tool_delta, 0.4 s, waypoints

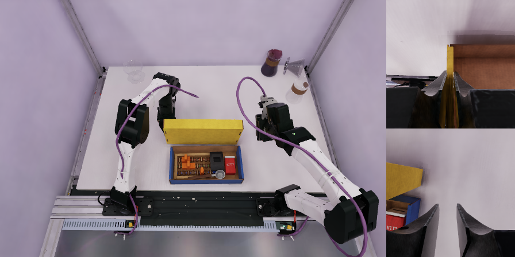R 255 821 447, -13 72 68, 98 1 18, 23. L -136 905 489, -3 96 -28, 100 3 1, 9. Camera 966, -2 87 49, 100 2 0

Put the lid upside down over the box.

R500500500500500500501 L488507500498496501491
